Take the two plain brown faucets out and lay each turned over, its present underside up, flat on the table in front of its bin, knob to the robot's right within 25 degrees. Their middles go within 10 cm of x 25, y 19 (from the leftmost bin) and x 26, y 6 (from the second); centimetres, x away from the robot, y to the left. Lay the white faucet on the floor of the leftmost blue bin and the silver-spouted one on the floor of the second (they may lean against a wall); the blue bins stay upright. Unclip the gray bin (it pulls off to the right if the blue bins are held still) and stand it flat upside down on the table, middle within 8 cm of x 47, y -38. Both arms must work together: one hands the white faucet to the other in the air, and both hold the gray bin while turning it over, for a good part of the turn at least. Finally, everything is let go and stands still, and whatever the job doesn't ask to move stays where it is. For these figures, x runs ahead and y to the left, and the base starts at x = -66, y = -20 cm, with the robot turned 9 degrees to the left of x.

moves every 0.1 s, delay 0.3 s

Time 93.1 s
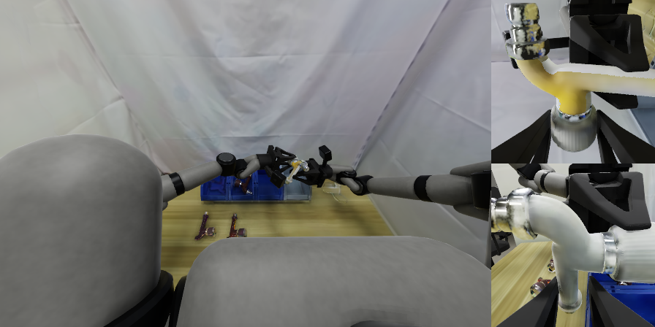C547 R539608338401495487486512598030e605552283 L543600349597515520487598488037e432573289

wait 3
R515501502501499499500
R530501504
R539502507502500498500
R526503503
R514501499506498494500 L489503502495493503490e490499490
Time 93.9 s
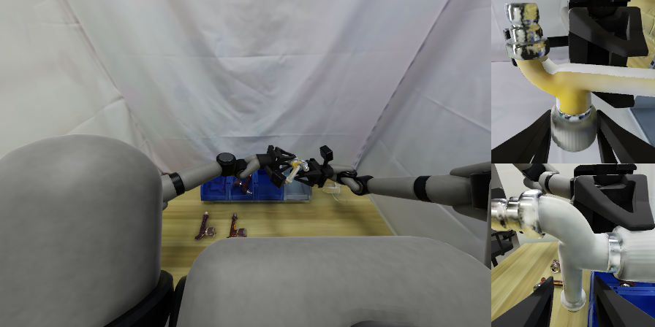C547 R542607338401494485484511598035e605553282 L543600349597515520487598488037e431573289

R510498496513494491500e505495497 L478507505491487507490e480493484
R510496497516492489500e505493497 L472510504489485509490
R510493499516493490500 L470512505489485510490
R505496496515492490500 L472511501489486510490
R505495498516493490500 L472509503489486509490
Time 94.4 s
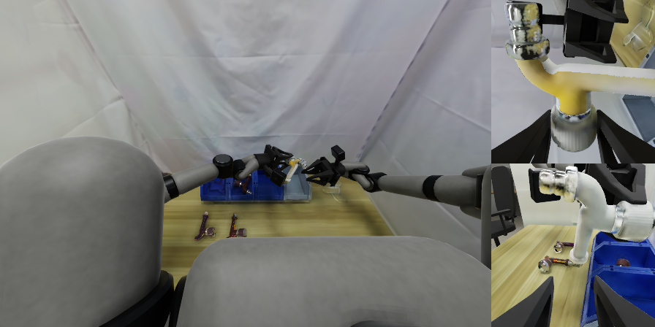C546 R554607335402505479479501598035e608551279 L540599348593521530484597480037e430569283

R507493500517493489500 L471509504489486509490
R508494499516493489500 L472508504489486510490
R508495501516492489500 L473507503489486510490
R508496501516491489500 L473507503490486509490
R507498504515491490500 L473507503490486509490
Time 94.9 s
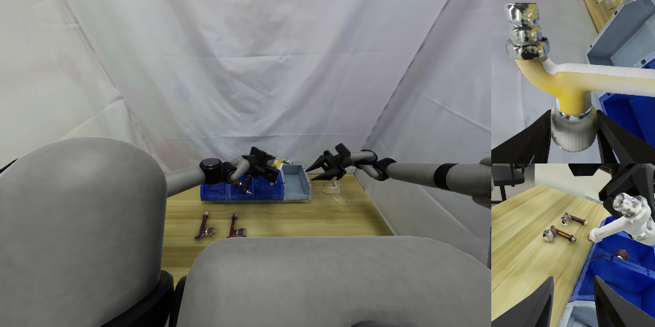C546 R557606333409530470463480591035e609545279 L526605351577543547478587456037e421562277

R507499505514491490500 L473508503489485509490
R508502507514491489500 L474506503489486509490
R505500509515490489500 L474506503489486509490
R505501511514489489500 L474506503489486509490
R505503511513489489500 L475506502489486508490e503485508
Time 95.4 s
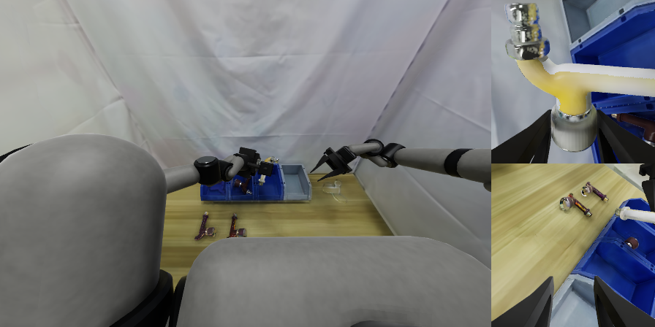C547 R560609335423554466444468577035e606541283 L509612356555564554479573435037e416557278

R505505513512489489500 L475505502489486508490e505485510
R505506513512488489500 L475503505490486509490
R505506515512488489500 L475504506491486509490
R505508515511488489500e496505507 L477505504490486508490
R505509516510488489500e496508508 L476507502489486508490
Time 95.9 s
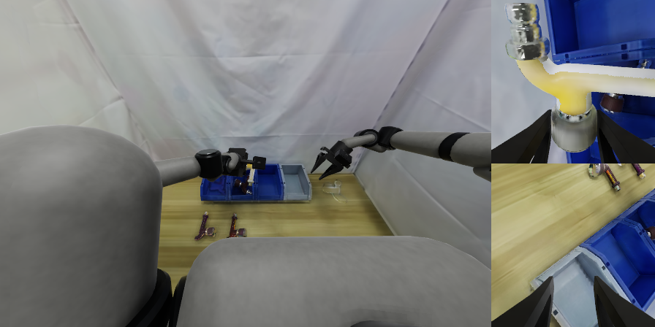C547 R563612340444576467424468556035e603539287 L494617357528582550489555417037e417552280

R504512513509487488500 L476506503489486509490
R503517509508486488500 L476506504489486509490
R502515512509486489500 L478505504489486508490
R499506509506492494500 L488501502494492504490
R497505507504493495500 L491501501495494504490
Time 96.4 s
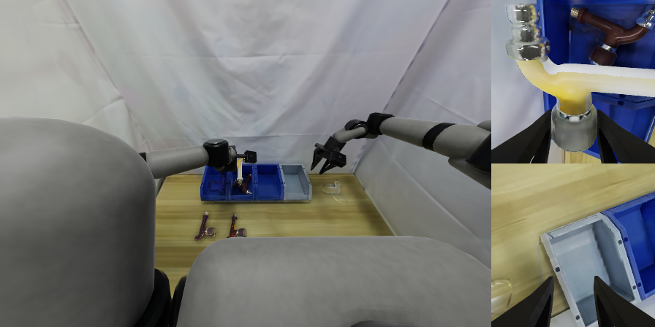C547 R568617348469591474408478532035e601541291 L480621360501592538505538408037e421550286

R501507509505492493500 L487503500493492505490
R500508509506492493500 L485503503493491505490
R498504504503495497500 L493499502496495502490
R499504503502496498500 L496500500497496502490
R500503505503495497500 L494502499496495503490
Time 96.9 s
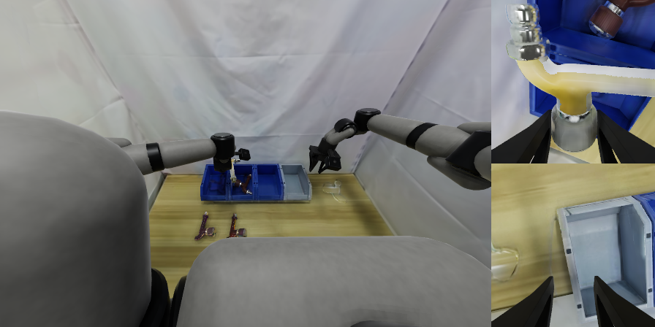C546 R572620350488597480402491515035e601543291 L473622358486596525518528406037e428547289

R500504505503495497500 L493502500496495503490
R498503504503496498500 L494500500497496502490
R498503504503496498500 L495499500497496502490
R499502504502496497500 L494501499496496502490e507491506
R499503503502496497500 L495500500496497502490
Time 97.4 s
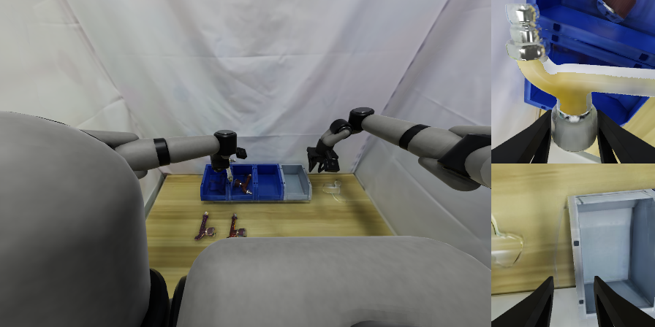C546 R573622352496599484400497508035e600545292 L469623359479596519525524406037e432545292

R498501502501497499500 L498497503
L501496503
R498499501 L502498500
R499499501
hold
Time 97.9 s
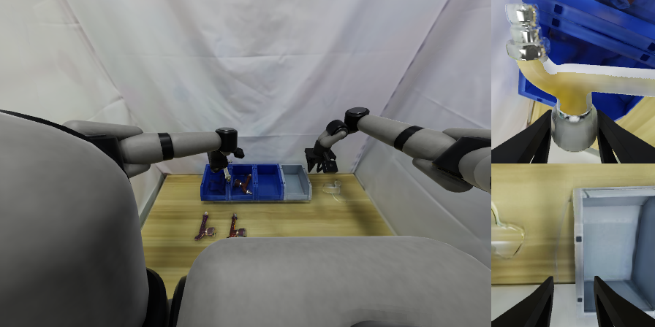C546 R573624354500599487400500503035e599547292 L466623359475596513529520406037e434543294

hold
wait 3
L490502499499499500490
L481506498498498500490
L479512497497498500490
L478517497497497500490
